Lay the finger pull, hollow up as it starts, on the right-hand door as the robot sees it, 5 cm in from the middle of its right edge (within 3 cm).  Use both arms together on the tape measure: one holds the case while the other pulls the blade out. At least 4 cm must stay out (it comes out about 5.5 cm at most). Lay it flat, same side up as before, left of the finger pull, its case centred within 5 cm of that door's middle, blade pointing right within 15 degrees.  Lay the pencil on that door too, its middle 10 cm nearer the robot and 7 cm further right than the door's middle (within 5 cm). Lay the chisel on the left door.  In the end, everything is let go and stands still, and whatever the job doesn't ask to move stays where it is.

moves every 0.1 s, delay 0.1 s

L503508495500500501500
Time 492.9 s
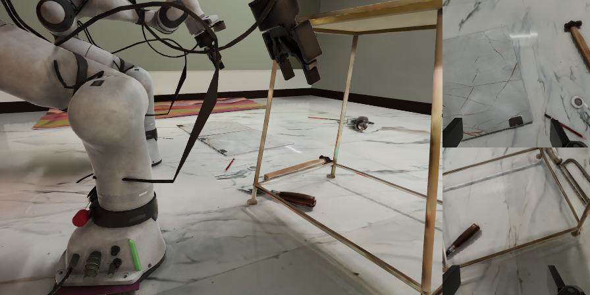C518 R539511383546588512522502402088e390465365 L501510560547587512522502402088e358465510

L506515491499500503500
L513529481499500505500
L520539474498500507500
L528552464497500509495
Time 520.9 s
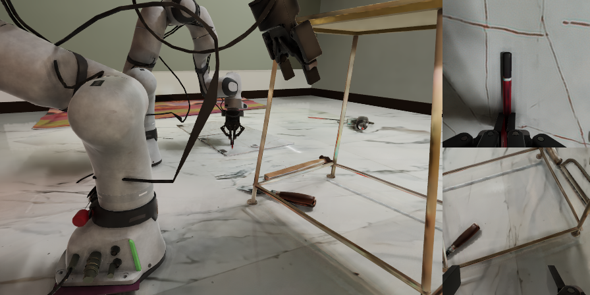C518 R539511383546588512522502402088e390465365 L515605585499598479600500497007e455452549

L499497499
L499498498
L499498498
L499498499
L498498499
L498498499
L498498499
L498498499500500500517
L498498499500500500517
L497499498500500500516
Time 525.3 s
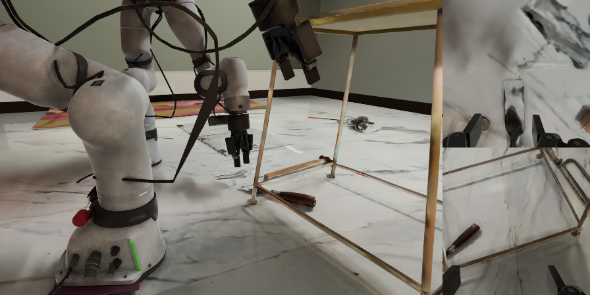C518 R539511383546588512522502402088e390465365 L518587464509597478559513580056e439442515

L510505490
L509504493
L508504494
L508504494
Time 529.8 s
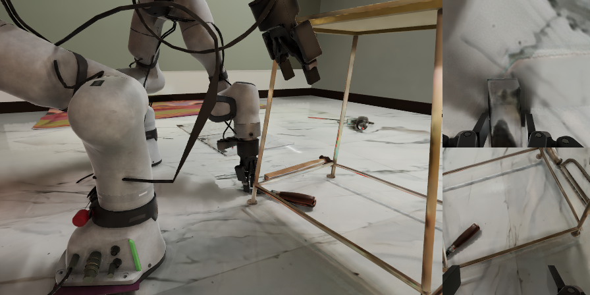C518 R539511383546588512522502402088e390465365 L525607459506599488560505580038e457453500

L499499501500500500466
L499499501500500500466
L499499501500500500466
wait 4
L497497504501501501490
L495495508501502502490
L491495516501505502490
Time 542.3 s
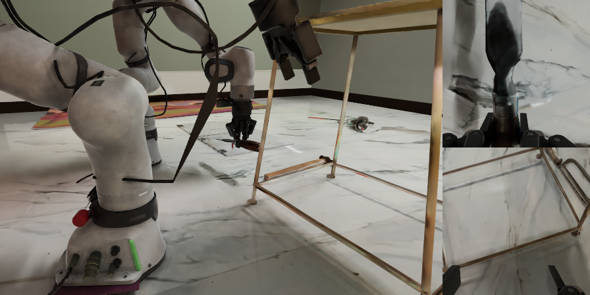C518 R539511383546588512522502402088e390465365 L519580502501600500581500558030e429439523

L483496586
L485496585
L486495584
L487495584
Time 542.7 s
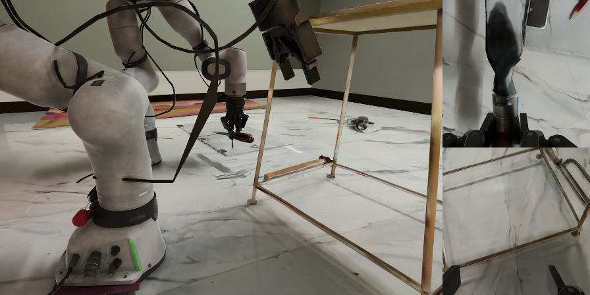C518 R539511383546588512522502402088e390465365 L514579530500600500581500558030e423438529

L488495585
L489495585
L490496586
L492495588
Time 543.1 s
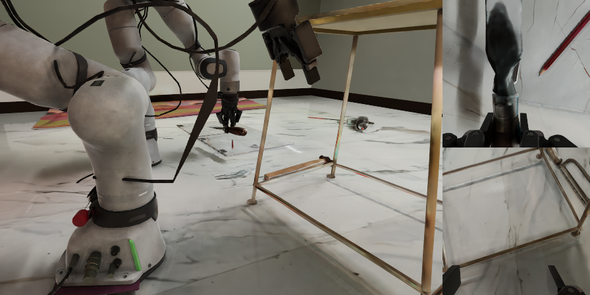C518 R539511383546588512522502402088e390465365 L509579555501600499581500558030e420439533

L494496591
L495498593502502502490
L495499594502502503490
L496500594501501504490
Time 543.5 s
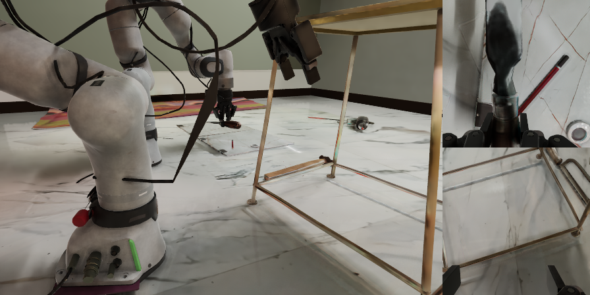C518 R539511383546588512522502402088e390465365 L505578580503600499582498558030e422439537

L497501594500501504490
L497502595500501504490
L497502597501501504490
L497503598501501504490
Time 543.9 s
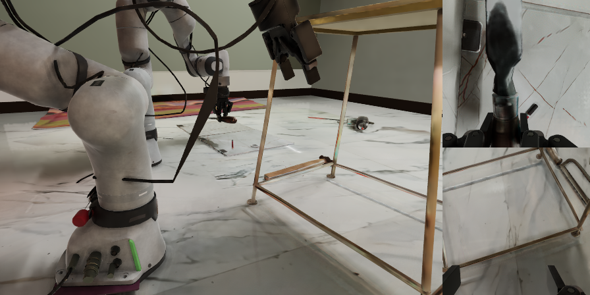C518 R539511383546588512522502402088e390465365 L502577606503600499581498558030e432441540

L497503598501501504490
L497503598501501504490
L497503598500502504490
L498504598500502504490
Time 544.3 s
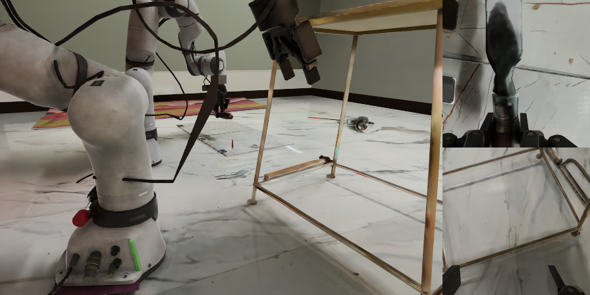C518 R539511383546588512522502402088e390465365 L498577633503600500581498558030e445446547

L499505597499502503490
L500509597499502503490
L501513596499502503490
L502526588499502502490
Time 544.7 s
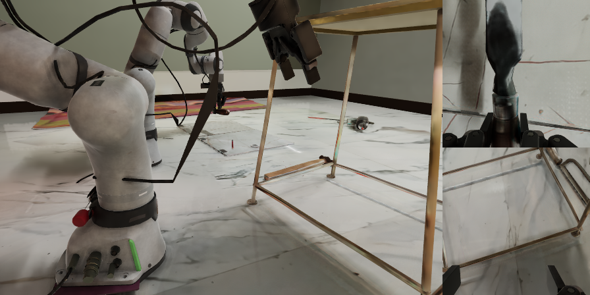C518 R539511383546588512522502402088e390465365 L494577659502600501581498558030e455456559

L504539580499502502490
L507552556498502502490
L510560535498502502490
L512556519498502501490
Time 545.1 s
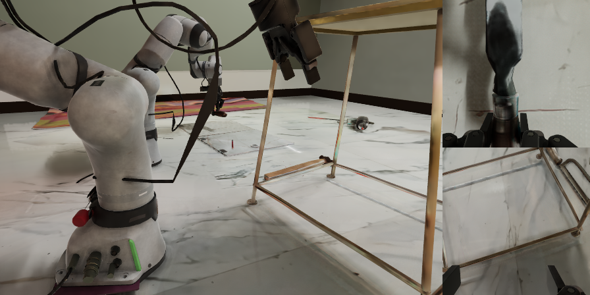C518 R539511383546588512522502402088e390465365 L491586679500600501581499559030e460470573

L513548511
L512533511
L510523511
L509516511
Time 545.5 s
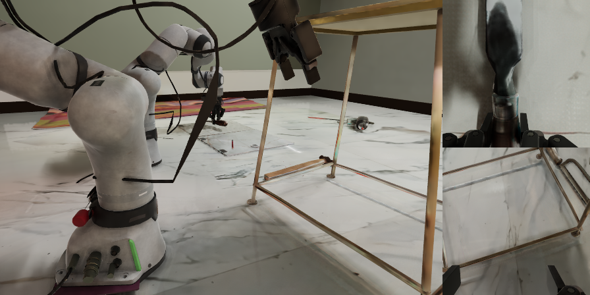C518 R539511383546588512522502402088e390465365 L492600680499600499581502558030e463479579

L508514510
L508511509
L508509509
L508507508
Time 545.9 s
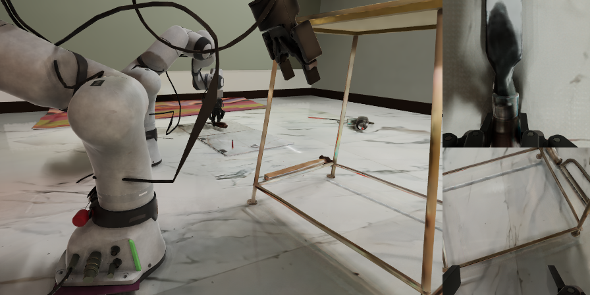C518 R539511383546588512522502402088e390465365 L493602681499600499581502558030e464481580

L508506508
L507505508
L507505508
L506505507
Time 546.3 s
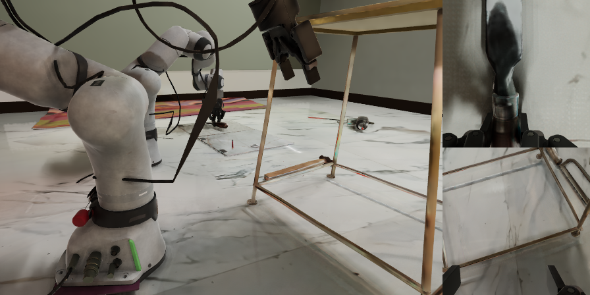C518 R539511383546588512522502402088e390465365 L493603682499600499581501558030e464482580

L504505505
L502503503
hold
hold
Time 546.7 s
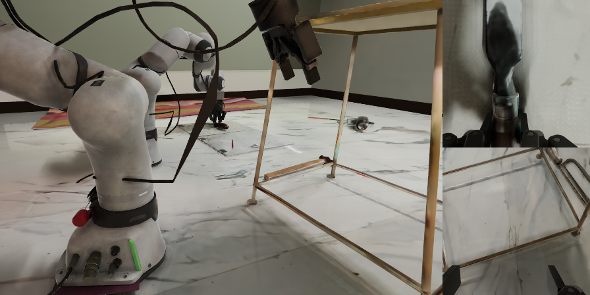C518 R539511383546588512522502402088e390465365 L495604683500600500582500557030e465484581

L500498499
L500498499
L499498498
L499499498
L499499498
L499499498
L499499498
L499499498
R490502506499497503500 L499499498500500500517
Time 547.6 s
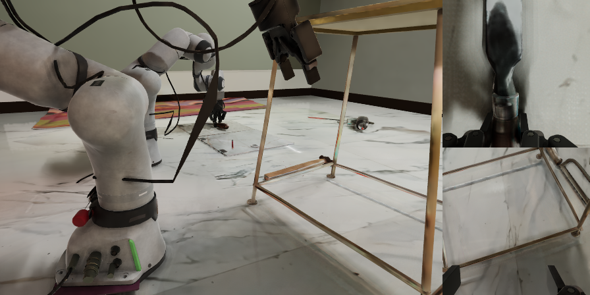C518 R539511383546588512522502402088e390465365 L495604684500600500582500557030e465484581

R479504511498493506500 L499499498500500500517
R461507525496486509488 L499489498500500500517
R448507536495481511488 L499479498500500500509
R440508552495476509482 L492463494500502501500
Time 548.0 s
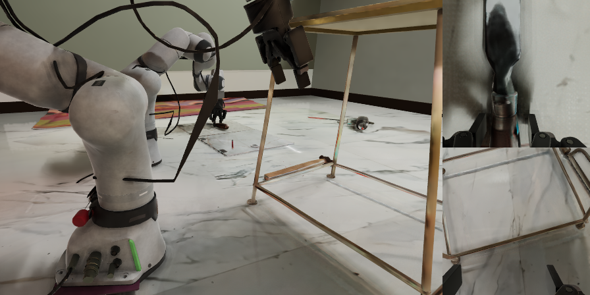C518 R534514386538591513528502404081e389467363 L495603684501600500582499557047e464483581

R436508563496472506492 L484450489499503501500
R438510571498470503486 L462447477498509502506
R440514575500470500493 L444448466498513503506
R445517577502470497487 L428461454497517503509
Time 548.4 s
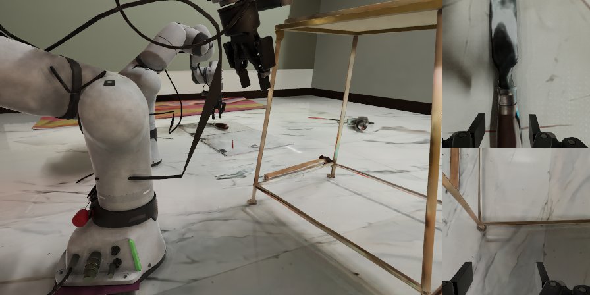C518 R517516405528595517551500414065e387473353 L492589685502600502585497553051e460475578

R449519578503471496492 L420473446497520503505
R454519580505471494488 L417484443498521502508
R460519583508471493494 L418490444499522501505
R466520585509471493490 L419492445500522501509
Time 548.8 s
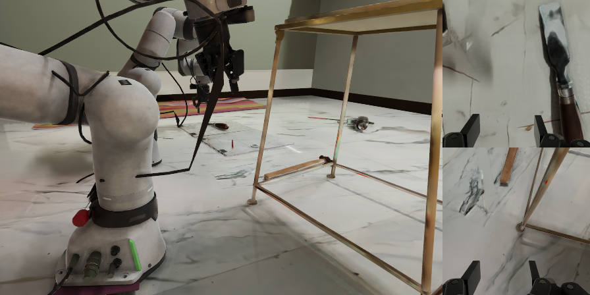C518 R502520429524593527574500433051e391476340 L469580675500600500593500536061e450460570

R469522586510470494494 L420492446500522500506
R474525587510470495490 L421490447500523500509
R477528589511470496494 L422489448500523500505
R482531590511470497491 L422489450501523500509
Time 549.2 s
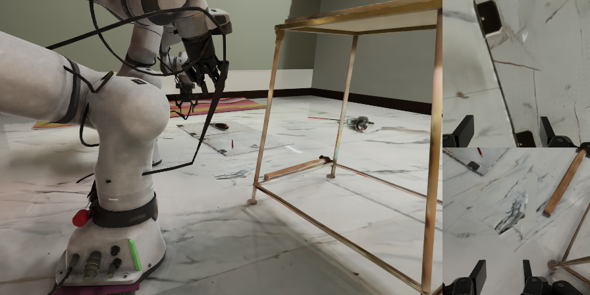C518 R493524454521587544591500458039e404469333 L444578662499600499599501515072e436449562

R486534590511470498495 L424489451501522499505
R493534581510473499492 L426489452501522499508
R498532574509476500500e597440568 L428489454501522499505
R503525559507481500500e577458563 L438490459501520499507
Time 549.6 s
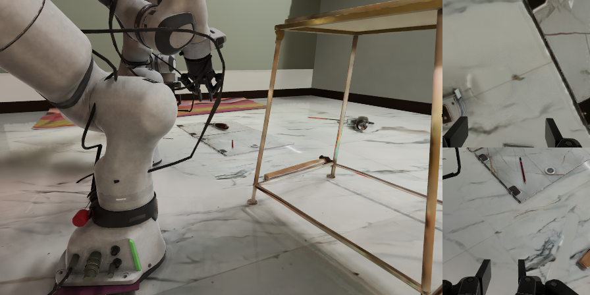C518 R487532478509580559599500486031e427451340 L419575650499600499600501492082e422443552

R506519547505486499500 L447491464501517498500
R506510531503492499500 L462494473501513499500
R505503520502496499500 L472496480501510499500
R503499511502498499500 L485498488501507500500
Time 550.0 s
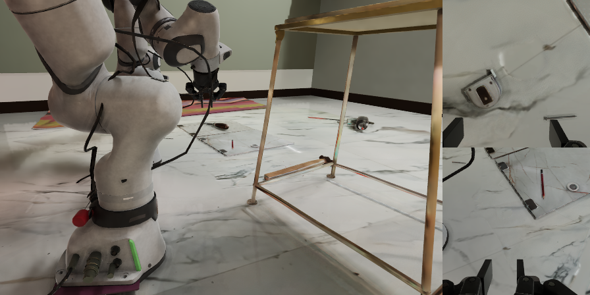C518 R488538490499578563600501499029e444442353 L403572641500600499597499476087e411440543

R502497506502499499500 L492500493501504501500
R501497504 L496501496
R501498503 L496502498
R501499503 L496502499
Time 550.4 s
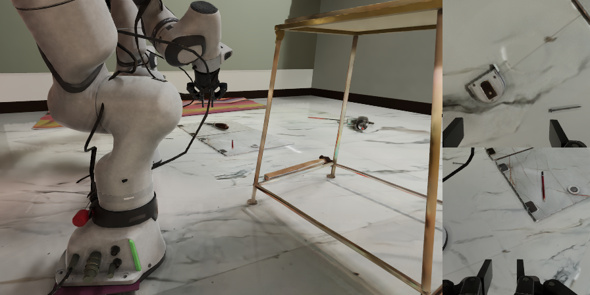C518 R488538492499577563600501500029e446441355 L401572639501600500596499472087e409440540

R501500502 L496502499
L496501499
L498501499
hold
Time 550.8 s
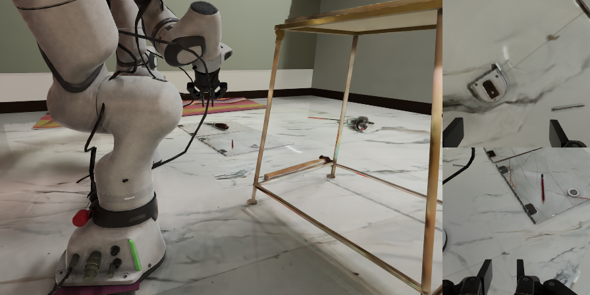C518 R488538492499577564600500501029e446441355 L399572638500600500596500471087e409440540

hold
hold
hold
hold
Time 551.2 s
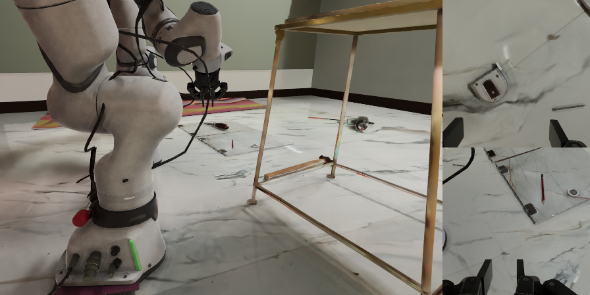C518 R488538492499577564600500501029e447441356 L400572638500600500596500471087e408440540

hold
hold
hold
L492503503500487500500
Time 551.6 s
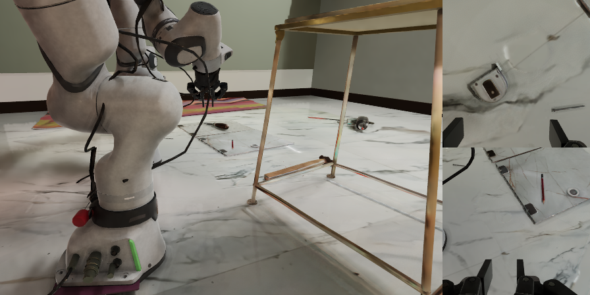C518 R488538492499577564600500501029e447441356 L400572638500600500596500472087e408440540

L485506506500475500500
L479509509500465500500
L475512512499460500500
L476524513499463500500
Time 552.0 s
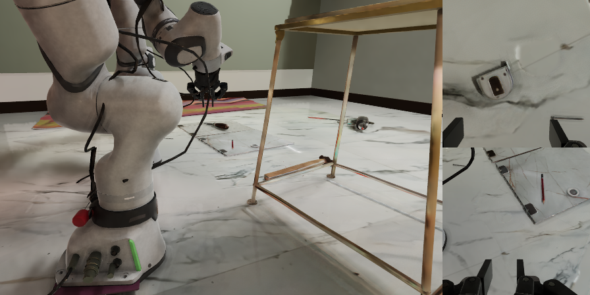C518 R488538492499577564600500501029e447441356 L397573639501600501600499496087e409440541

L477534515499467501500
L483544513498478502500
L487550510498488503500
L490553509498495504500
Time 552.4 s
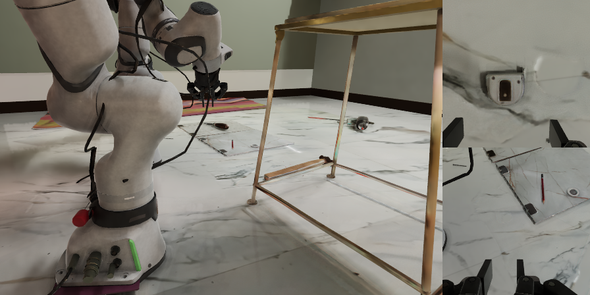C518 R488538492499577564600500501029e447441356 L392581640503600502596497527087e414442549

L492554509498499503500
L493553508498501502500
L493552508
L493545508
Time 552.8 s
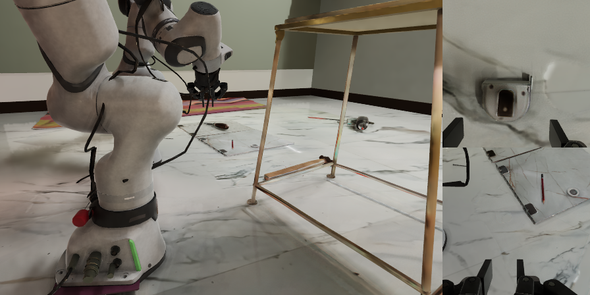C518 R488538492499577564600500501029e447441356 L392594640501600501595499530087e422447561

L494539508
L495531507
L497526507
L498519507
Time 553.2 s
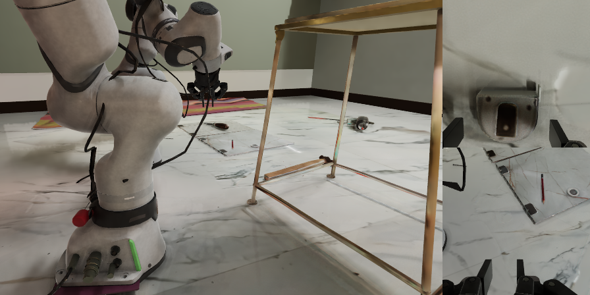C518 R488538492499577564600500501029e447441356 L391604641499600500595501530087e426452570

L499514506
L499511506
L499509505
L499509505
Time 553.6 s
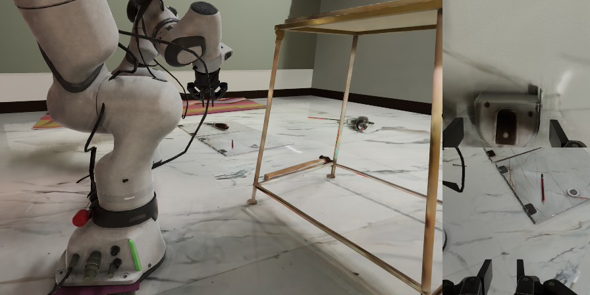C518 R488538492499577564600500501029e447441356 L390605641499600500595501530087e426453572

L500509504
L499509504
L499507503
L500504502
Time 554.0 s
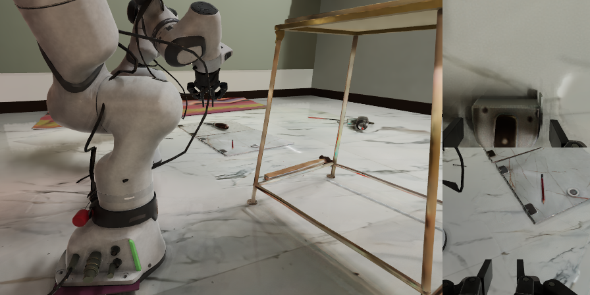C518 R488538492499577564600500501029e447441356 L390607642500600500596500529087e426454573

hold
hold
L501498499
L501498499
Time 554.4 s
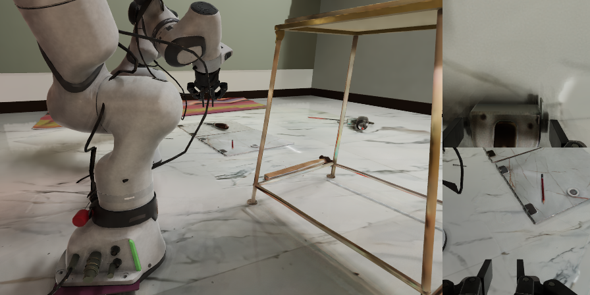C518 R488538492499577564600500501029e447441356 L390608643500600500596500529087e426455575

L501498498
L501498498
L501498498
L501498498
L501498498
L501498498
L501498498500500500460
L501498498500500500460
L501499498500500500460
L500499498500500500460
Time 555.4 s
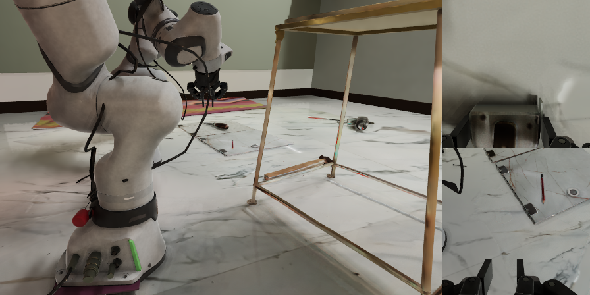C518 R488538492499577564600500501029e447441356 L390608643500600500596500529069e426455575

L500500497500500500460
L500500498500500500460
L500500499500500500460
hold
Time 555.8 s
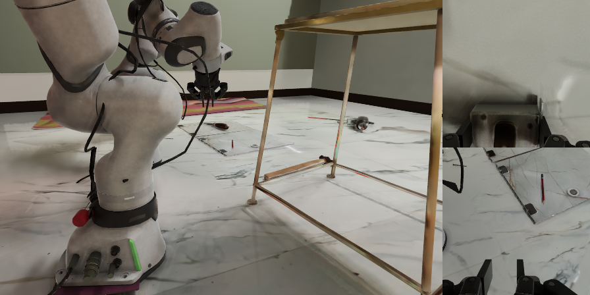C518 R488538492499577564600500501029e447441356 L390608642500600500596500529065e426455574

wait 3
L499489500
L499479500
L504460499500502500490
L511444497500504500490
L532436492502515500490
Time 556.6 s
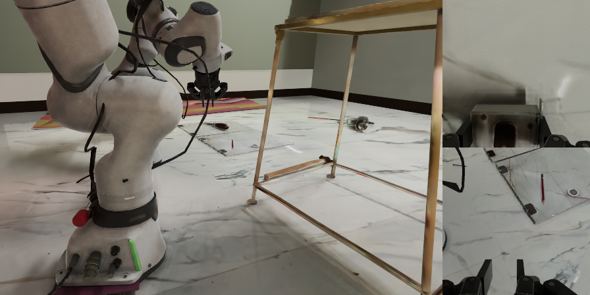C518 R488538492499577564600500501029e447441356 L389602643499600500596501527065e425452569

L550434486505526499490
L570447479507536497490
L581460474508542496490
L584472473508546495490
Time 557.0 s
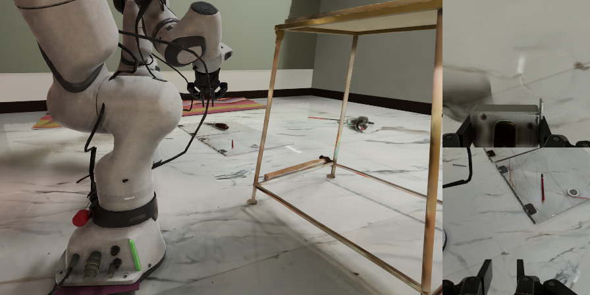C518 R488538492499577564600500501029e447441356 L402585641498600505600502499065e418443552

L583480475509549495490
L582484478510550495490
L580486480510551494490
R504502510502496500500 L578486480510551494490
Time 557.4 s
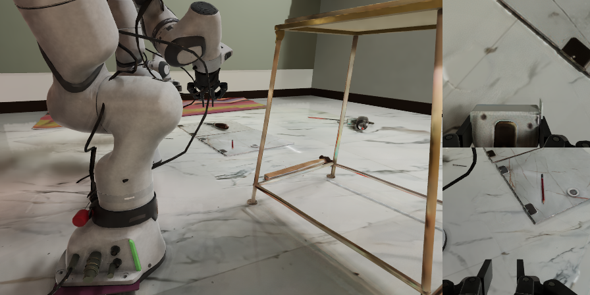C518 R488538492499577564600500501029e447441356 L427580632507599510587499451065e408439538

R508504521504493500500 L576486479509551493490
R516507541507488500500e538492547 L573486476508550491490
R525512558509484499500e540491570 L572486474507550490490
R533517575510481499500 L570486470505550489490
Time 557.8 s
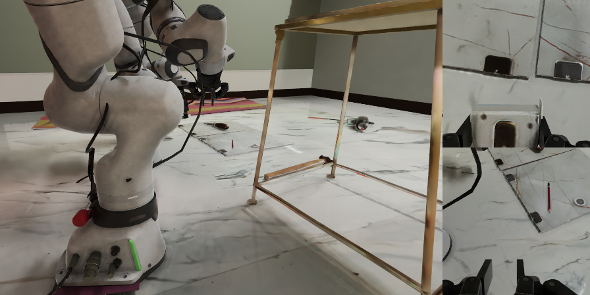C518 R489537497493572569600503507029e452440360 L450577624520598510550499413065e402440534

R538521586511478499500 L569486467504550489490
R542522593512477498500 L566486461502550489490
R545523597512477497500 L564486457500550489490
R541529598511478497500 L561486452498550489490e484509522
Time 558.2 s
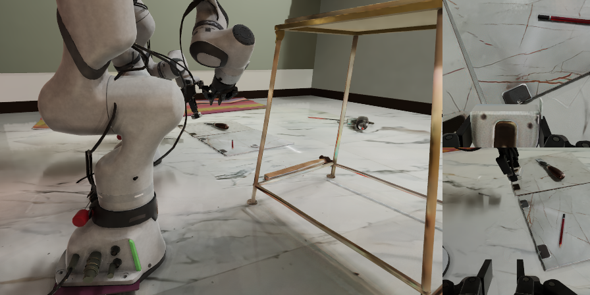C518 R496539517475561575596506528029e460440383 L471575612532595500499500400065e394442537

R534535599510478497500 L559484451497550490490e492508526
R523543596508481498500 L555483450496549491490
R513549592506483498500 L552483450496548492490
R500550579503487498500 L545484455496543493490
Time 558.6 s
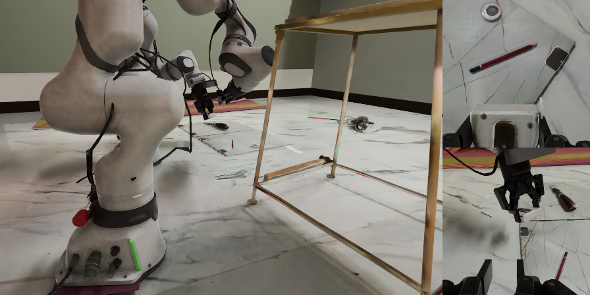C518 R503544542460551576589503545029e460449415 L488572592536590477448499414065e390445544

R491547567501491497500 L539486461496538495490
R489538550501494497500e508540542 L529488474497528497490
R490528537501496498500e507530528 L522490486498520498490
R499517522501498498500 L513492499499511499490
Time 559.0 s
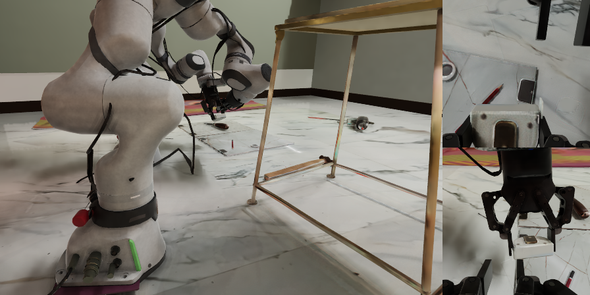C518 R499555560453550573585502553029e462462433 L499570576530587460420500440065e393446552

R507511513 L507494508500506500490
R509508507 L503495512
R507508505 L503495514
R505510504 L503495513
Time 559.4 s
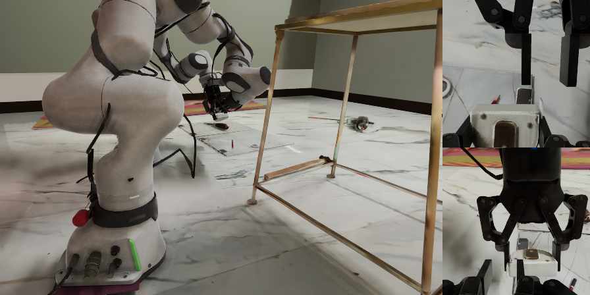C518 R498556564453549573584501554029e463465436 L501569574528586457415501447065e394446554

R504511503 L504494513
R503511503 L503496512
R503508502 L502498509
R502504501 L500501505
